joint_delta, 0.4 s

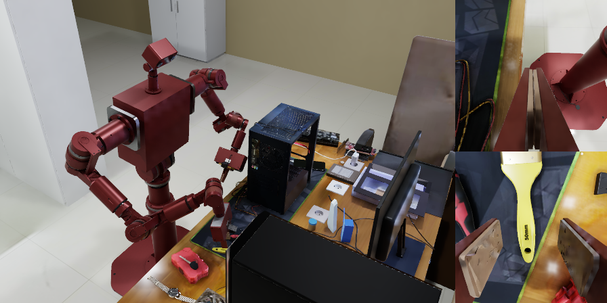R joints 155 -91 -124 -70 31 111 17, 480 -137 74, 15 6 -99, 34 -94 0, 41. L joints 70 65 -48 -124 -55 76 31, 257 170 87, 2 -70 -71, -100 -3 0, 0. Base. Camera 1117 -1091 1292, -45 69 -56, 83 55 0

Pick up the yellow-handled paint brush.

R497495498508496486494499 B500500500
